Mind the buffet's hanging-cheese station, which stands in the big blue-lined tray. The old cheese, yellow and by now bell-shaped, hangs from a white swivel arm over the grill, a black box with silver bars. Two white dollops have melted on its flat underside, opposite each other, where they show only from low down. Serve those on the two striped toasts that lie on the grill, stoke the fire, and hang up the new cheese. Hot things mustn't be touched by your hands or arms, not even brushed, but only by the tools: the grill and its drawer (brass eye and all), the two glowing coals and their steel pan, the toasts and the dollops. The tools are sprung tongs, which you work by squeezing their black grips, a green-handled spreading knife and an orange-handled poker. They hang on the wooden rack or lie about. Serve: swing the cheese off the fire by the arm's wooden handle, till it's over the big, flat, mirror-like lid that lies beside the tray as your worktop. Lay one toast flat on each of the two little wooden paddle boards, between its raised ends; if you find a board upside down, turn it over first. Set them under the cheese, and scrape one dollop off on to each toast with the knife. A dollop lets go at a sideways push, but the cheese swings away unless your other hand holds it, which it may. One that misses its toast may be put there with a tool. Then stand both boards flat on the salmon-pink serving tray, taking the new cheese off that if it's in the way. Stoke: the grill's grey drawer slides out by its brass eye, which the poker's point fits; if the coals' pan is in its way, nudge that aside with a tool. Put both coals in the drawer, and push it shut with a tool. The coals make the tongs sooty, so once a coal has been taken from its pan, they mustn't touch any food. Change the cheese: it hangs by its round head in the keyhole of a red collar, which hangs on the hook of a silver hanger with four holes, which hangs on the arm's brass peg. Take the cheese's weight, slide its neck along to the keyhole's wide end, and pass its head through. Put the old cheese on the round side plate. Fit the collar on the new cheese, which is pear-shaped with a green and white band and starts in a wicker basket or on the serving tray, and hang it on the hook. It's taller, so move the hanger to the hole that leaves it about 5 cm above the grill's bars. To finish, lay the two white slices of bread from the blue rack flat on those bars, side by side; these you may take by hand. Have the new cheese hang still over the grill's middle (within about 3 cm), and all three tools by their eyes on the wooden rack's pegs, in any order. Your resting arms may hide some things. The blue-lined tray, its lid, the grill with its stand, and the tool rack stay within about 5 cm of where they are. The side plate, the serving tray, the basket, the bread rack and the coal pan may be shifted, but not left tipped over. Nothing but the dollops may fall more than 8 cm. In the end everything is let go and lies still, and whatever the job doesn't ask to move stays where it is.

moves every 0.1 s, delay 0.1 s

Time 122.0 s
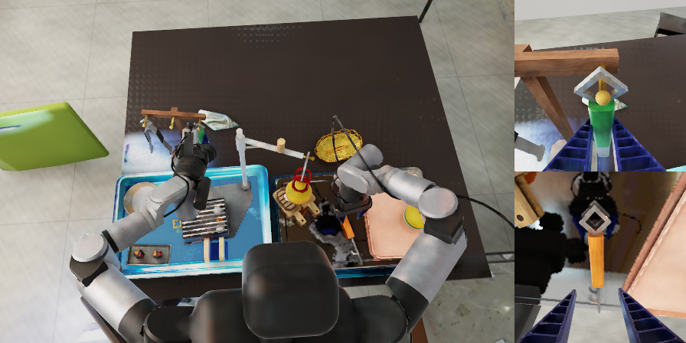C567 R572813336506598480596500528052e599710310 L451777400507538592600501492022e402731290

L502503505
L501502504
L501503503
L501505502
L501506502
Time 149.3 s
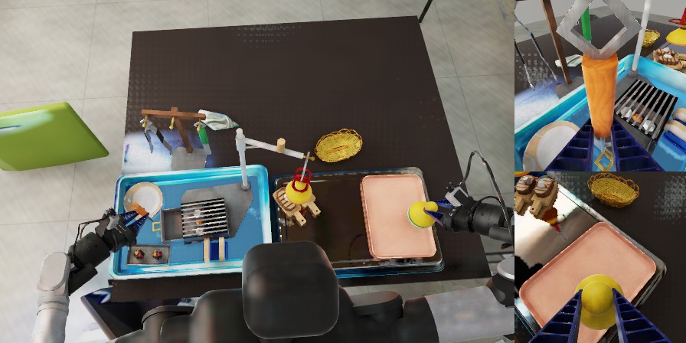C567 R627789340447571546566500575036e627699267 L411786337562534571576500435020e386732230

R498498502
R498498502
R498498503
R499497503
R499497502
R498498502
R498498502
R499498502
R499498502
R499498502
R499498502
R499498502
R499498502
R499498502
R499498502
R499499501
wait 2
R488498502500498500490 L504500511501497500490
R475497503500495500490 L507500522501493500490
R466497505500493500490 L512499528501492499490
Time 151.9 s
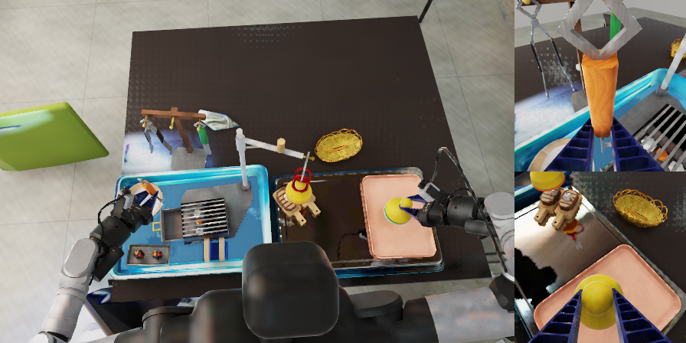C567 R605788343440571538554501584036e626695267 L417786357543533584589500454020e385733238

R464496503501494500490 L513498531500491501490
R464496501501494500490 L513498531501491501490
R465497499500494500490 L515498530501492500490
R464497499500494500490 L513498531500491500490
R463497499501495500490 L513498531500491500490
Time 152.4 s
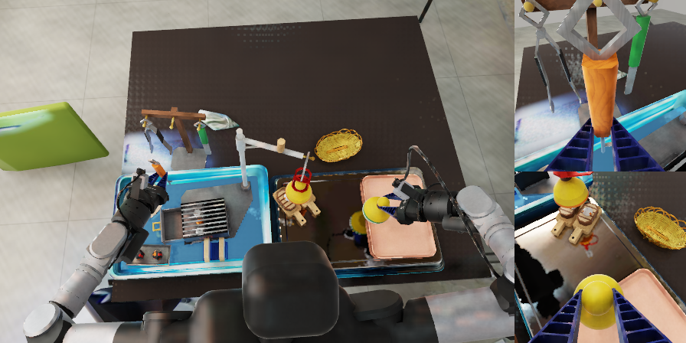C567 R587787343438572531545500589036e626694268 L422786373527534590596500471020e385731253

R462498497501496501490 L514498531500492501490
R463498495500496501490 L513499531501492501490
R464498494500496500490 L513498531501491500490
R464498493501496500490 L512499529500491500490
R463498492501496501490 L511497528501492501490
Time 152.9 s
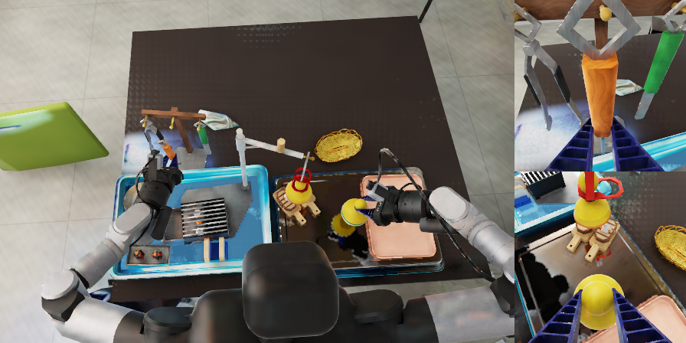C567 R569786340436571528540500592036e626694269 L428786388512534593599500488020e389732269

R463498492501497501490 L506497516501496500490
R464498492501497500490 L502498505
R464498491500496500490 L499500502
R464498491500496501490 L500499501
R464498492501497501490 L500499501
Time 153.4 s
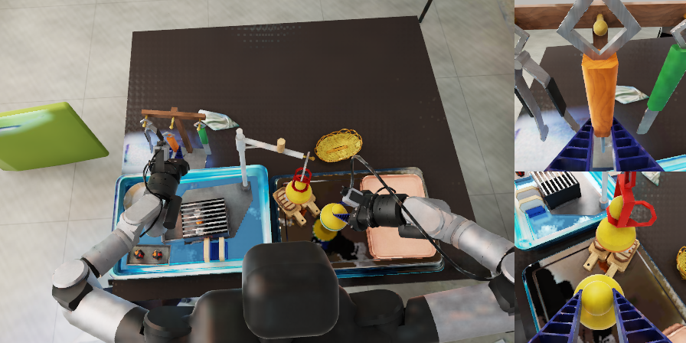C567 R551785336434571524535500594036e625696272 L430785392508533594600500492020e392735274

R464499491501497500490
R463498491500497500490
R463497491500496501490
R464498491501496501490e497517515
R465499491501497500490e496519516
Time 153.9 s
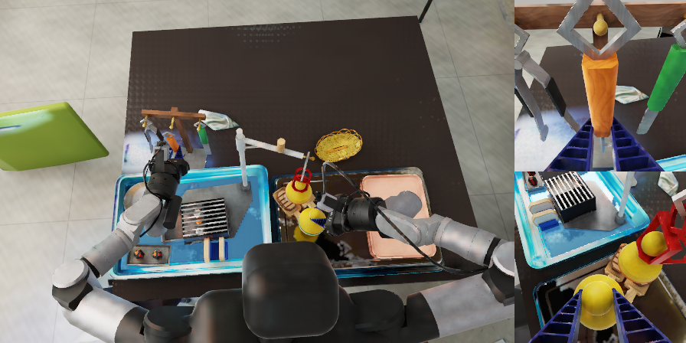C567 R534785332434571522531500595036e624702279 L430785392508533594600500491020e392735274

R463498490500497501490
R463497491501496501490
R464497491501496501490
R465498490500496500490
R464498491500497500490
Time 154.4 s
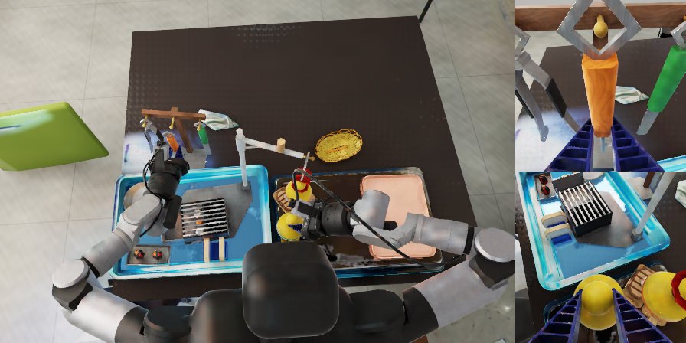C567 R516785327433571519527501596036e619711289 L430785393508533594600500491020e392734274

R464498491501497501490
R464497491501496501490
R465497491500496501490
R464497492501497501490
R466499492501497500490
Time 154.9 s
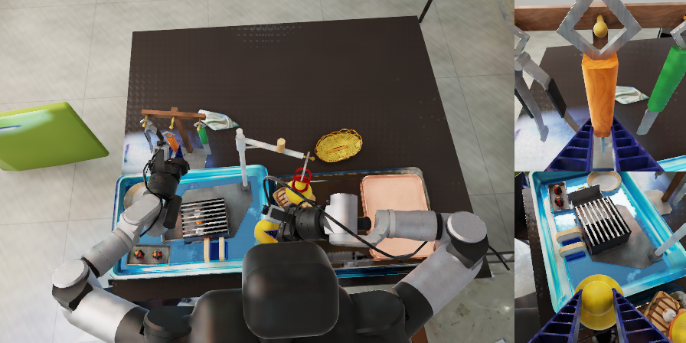C567 R498784323431571516523500597036e608722300 L430785393508533594600500491020e392735274

R465501491500497500490
R467503493500498500490e470524516
R478513495e480525506
R488521498500499501490
R496517499
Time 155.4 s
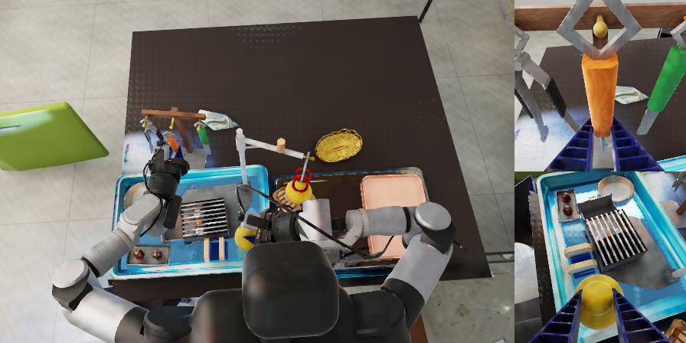C567 R486789320431571514519500598036e597731307 L430785393508533594600500491020e392735274

R497514498
R498515499
R499518498
R498511499
R498508499
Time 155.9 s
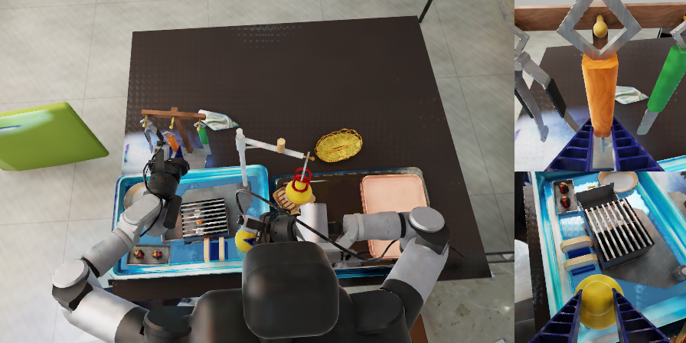C567 R485796320431571513519500598036e597736305 L430785393508533594600500491020e392735274

R498507499
R498508499
R498507499
R498506499
R498505499
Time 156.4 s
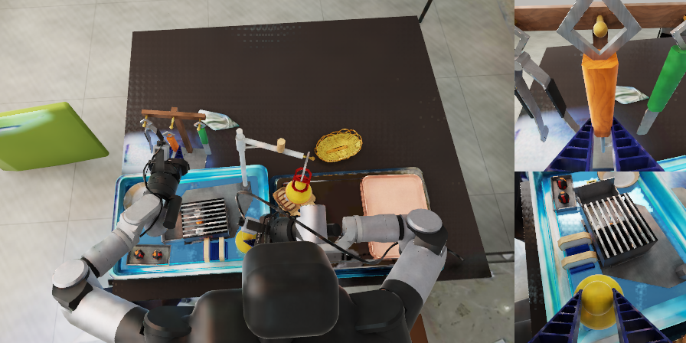C567 R485800320431571513519500598036e596738304 L430785393508533594600500491020e392735274

R498505499
R498504499e500508496
R498502499e500506497
R498500500
R498499500
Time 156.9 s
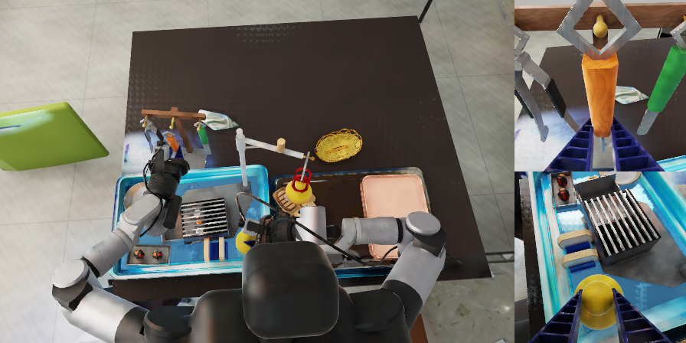C567 R485802320431571513519501598036e596740303 L430785393508533594600500491020e392735274

R498499500
R498499499
R498499499
R498499499
R498499499
R498499499
R498499499
hold
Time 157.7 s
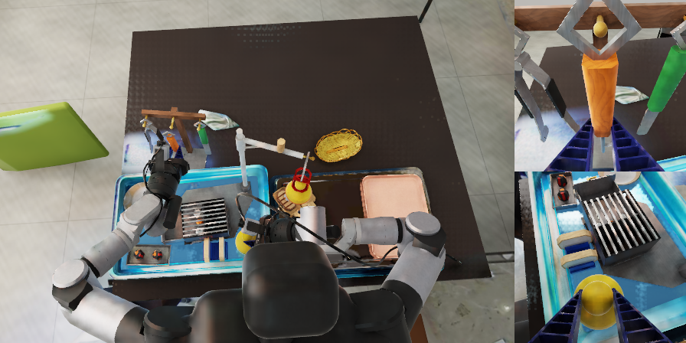C567 R485802320431571513519500598036e596740303 L430785393508533594600500491020e392735274

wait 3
R500501500
R500503500
R500505500
R501506500
R501505500
R501505501
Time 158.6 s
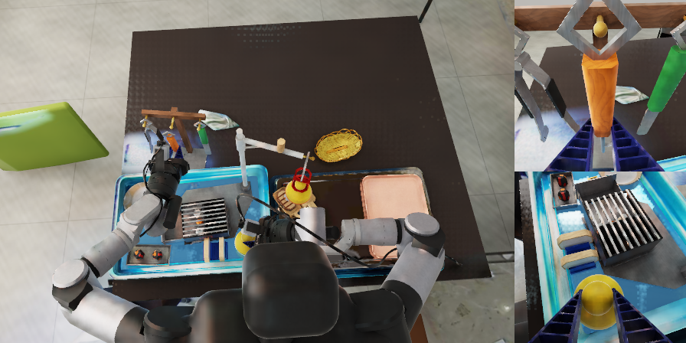C567 R485803320430571513519500598036e596741303 L430785393508533594600500491020e392735274

R500500500
R500500500500500500490
hold
hold
hold
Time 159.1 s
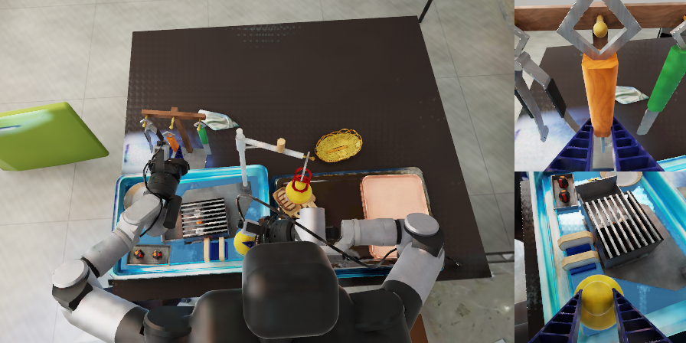C567 R484803320430570513519500598036e596741303 L430785393508533594600500491020e393735274

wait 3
L501501502
L501503504
L501503505
L500503505
L500503505
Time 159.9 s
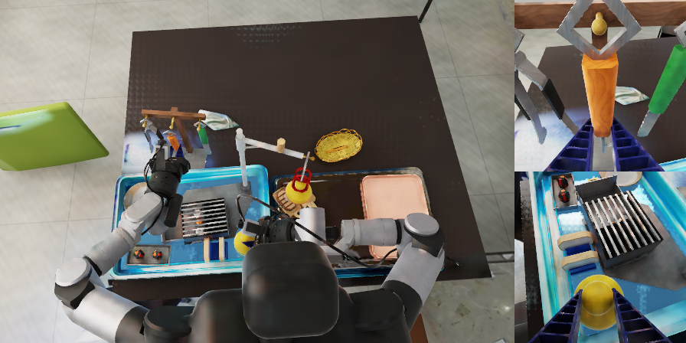C567 R484803320430570513519500598036e596741303 L430786394508533594600500492020e394736275

L500504505
L500503505
L501502505
L501501506
L501501506
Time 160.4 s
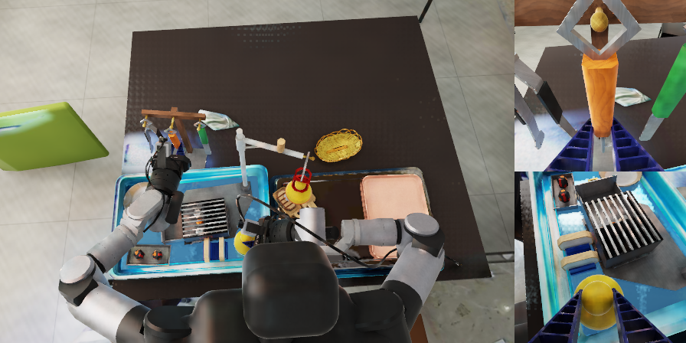C567 R484803320430570513519500598036e596741303 L431787397508533594600500491020e395737277

L500501506
L500501505
L500500505
L500500505
L501500506
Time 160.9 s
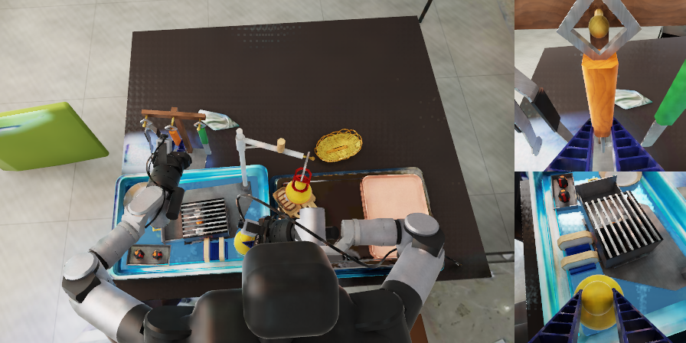C567 R484803320430570513519500598036e596741303 L431787400508533594600500491020e397737279

L501501506
L500500504
L500501504
L500502505
L501502505
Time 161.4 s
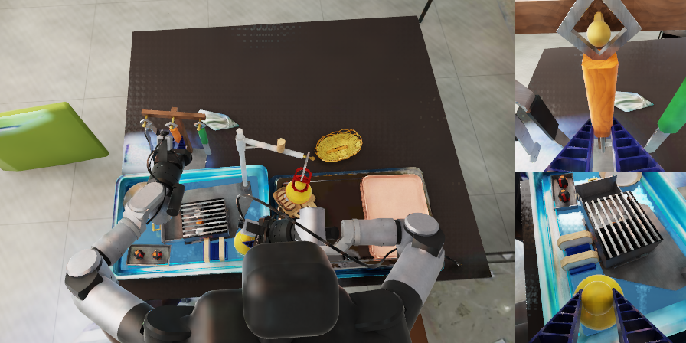C567 R484803320430570513519500598036e596741303 L431788403508533594600500491020e398738281

L500502505
L500501504
L500503503
L500505503
L500505503
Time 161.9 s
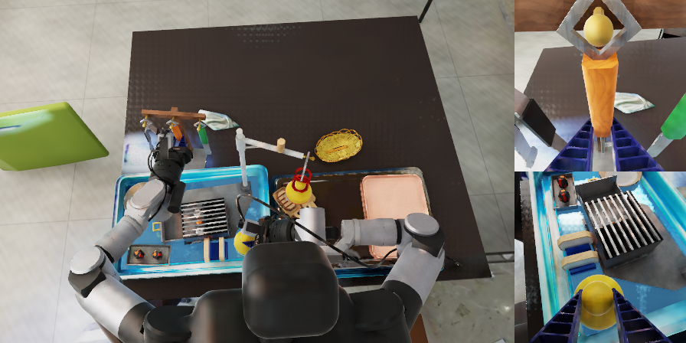C567 R484803320430570513519500598036e596741303 L431789405508533594600500491020e400739283

L499503502
hold
hold
hold
R500500500500500500525 L500500500500500500529
R500500500500500500525 L500500500500500500529
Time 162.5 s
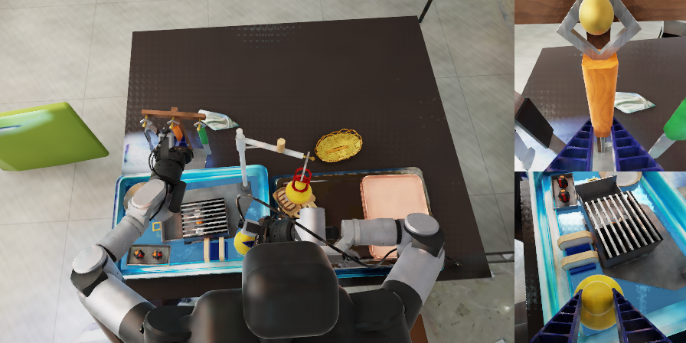C567 R484803320430570513519500598039e596741303 L431790405508533594600500491025e401740283

R500500500500500500521 L500500500500500500523
L500500500500500500505
hold
hold
hold
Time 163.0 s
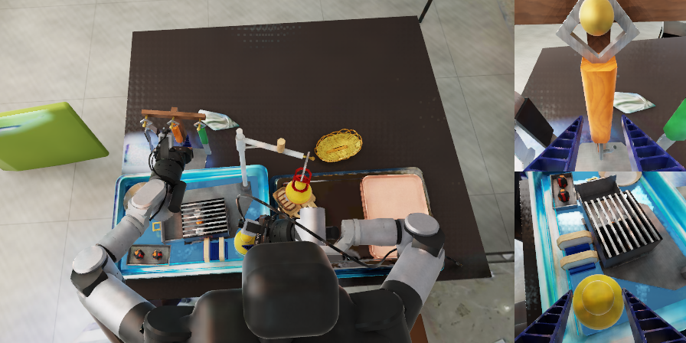C567 R484803320430570513519500598060e597740303 L431790405508533594600500491047e400739282

R506490498 L499498487
R513480497 L498496475
R516473498 L494496469
R517471498 L492495468501500500500
R522477501501502500500 L481495477504500500506
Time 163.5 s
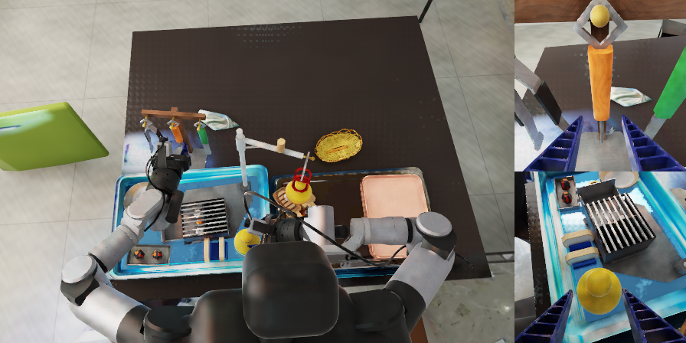C567 R491794318430570513519501598060e603735301 L429787394508532595600500491047e395739274

R526482504501505501500 L471497486506500499506
R527495507500508501500e523495478 L463498493508499499515
R527506510500510501500e520502476 L461500495508498499512
R528513512500512501500 L464501496507498499516
R528514513501512501500 L465499497506499499510
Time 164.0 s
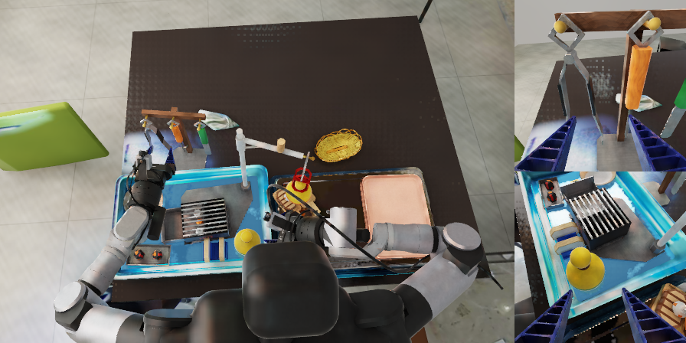C567 R505793323432570524534500594060e614730292 L414785391509517598600501491069e393746262

R527514512500511500495 L478500497503499499505
R527513512500511500495 L488501498
R527513513501511501495
R528515512500511501500
R528515513500512500500
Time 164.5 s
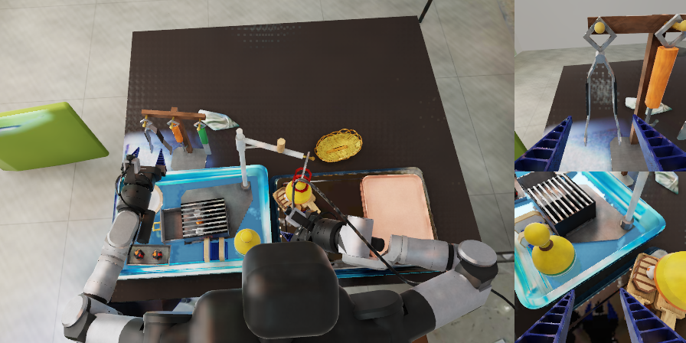C567 R520800330438569538552500585054e620730281 L408785390508515599600500492073e396752258

R528514514501512500500e507509477
R528514513500511501495e506509477
R528514513500512501495
R528514514501512501495
R526514513500511501500
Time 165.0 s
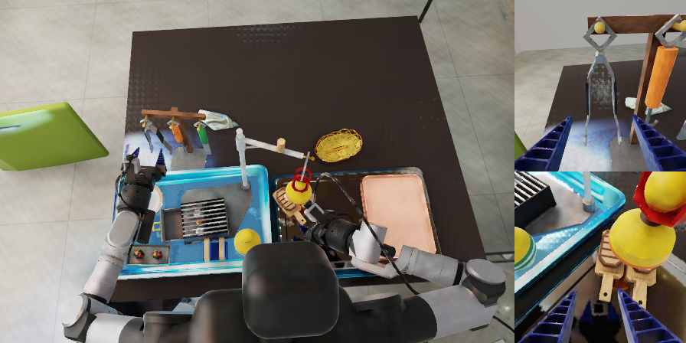C567 R534807337447568551569499572048e623733271 L408785390508515599600500492073e396752258

R516508508500507500500
R513506507501506501500
R514507508501506501500
R516509507500506500500
R510504506500505501500
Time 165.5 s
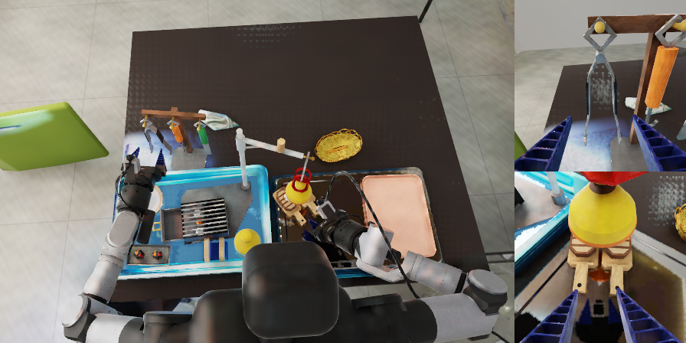C567 R543812341454567558578499563047e623736266 L408785390508515599600500492073e396752258

R508503505500504501500e498509490
R507503505501503500500e498509490
R507504504500504500500
R506503503
R505502503500502501500
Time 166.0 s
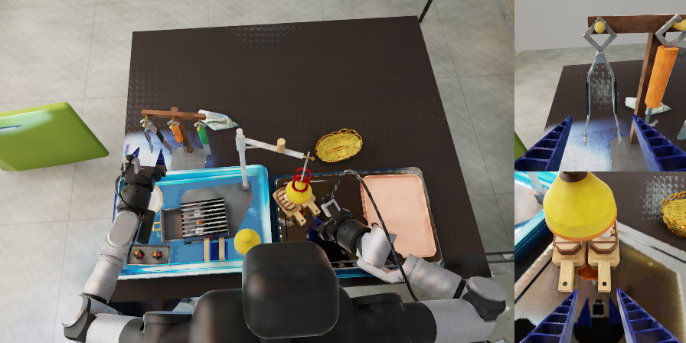C567 R547814343457567560581499559047e623738263 L408785390508515599600500492073e396752258

R505502503
R505502504501502500500
R505502503501503500500e498508493
R502501502
hold
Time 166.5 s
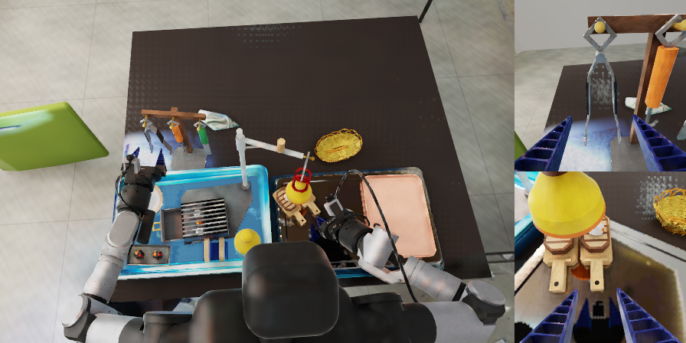C567 R549815344459566562583500556047e622740262 L408785390508515599600500492073e396752258

hold
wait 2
R496509506500499500500
R491518512
R493513508
R494510506
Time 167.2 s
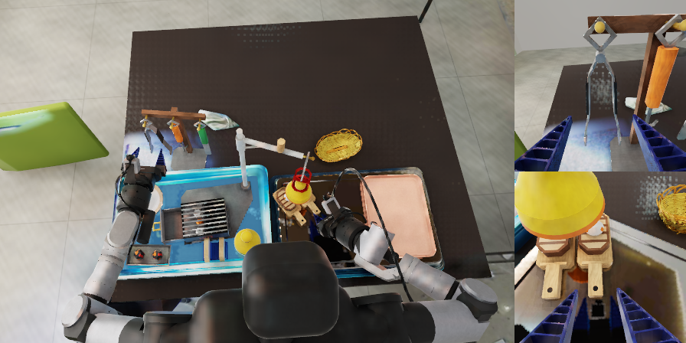C567 R547820347458567562583500556047e620744263 L408785390508515599600500492073e396752258

R493512508500499500500
R493511507
R496509506
R496508505
R495507504
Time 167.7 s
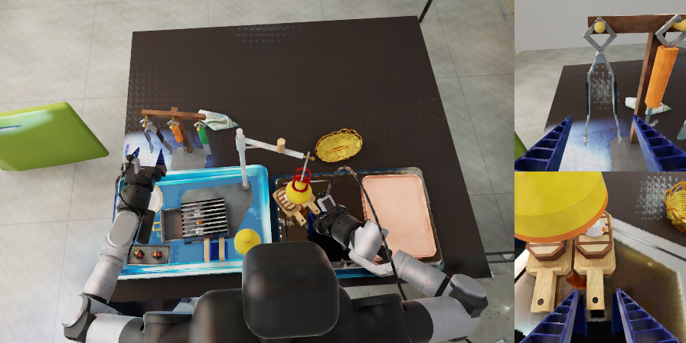C567 R545825351458567562582499557047e617748266 L408785390508515599600500492073e396752258

R496504502e495508499
R498502501500499500460e497505497
R501501500499500500460
R501500500500500500469
R500500500500500500482
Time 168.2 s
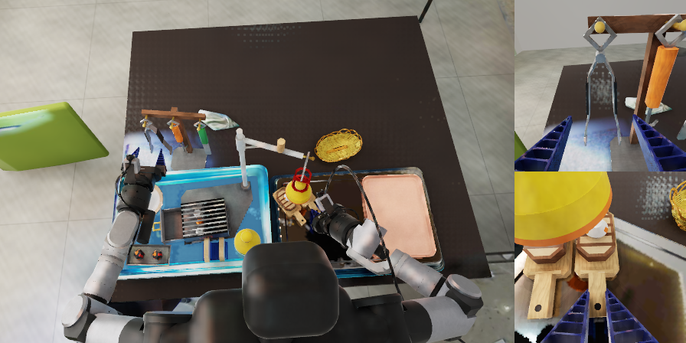C567 R544826351458567561582500557020e615750266 L408785390508515599600500492073e396752258

R500500500500500500481
R500500500500500500481
R500494500
R500488500
R500490501
R499495501
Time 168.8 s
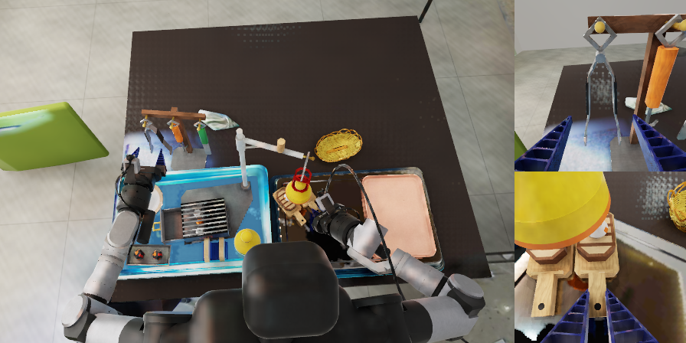C567 R544823351458567561582500557020e617749265 L408785390508515599600500492073e396752258

R499498501
R500498501
hold
hold
R499498501
R499498501
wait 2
R506497491
R513495481
R518496473
R518495472
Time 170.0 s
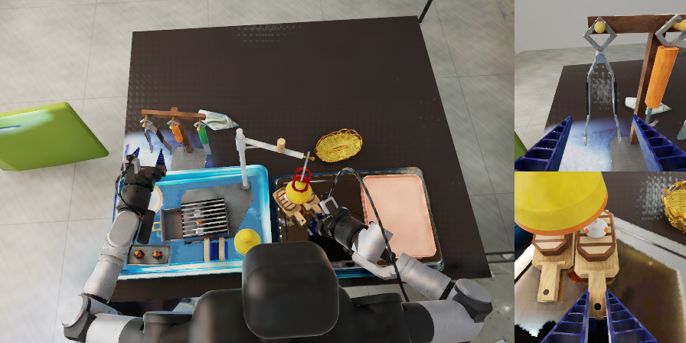C567 R549821345458567561582500557020e620744261 L408785390508515599600500492073e396752258

R522496474e512481473
R525496477500498500490e512477476
R529497483500497500490
R532498487500496500490
R534500490499496499490
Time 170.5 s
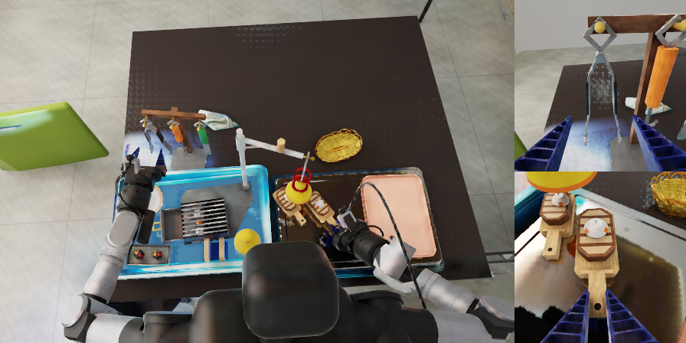C567 R562819335454566560579500561020e626731253 L408785390508515599600500492073e396752258

R535500491499496499490
R534500490500496500490
R535502489499496499490
R535502489499496499490
R535500491500496500490
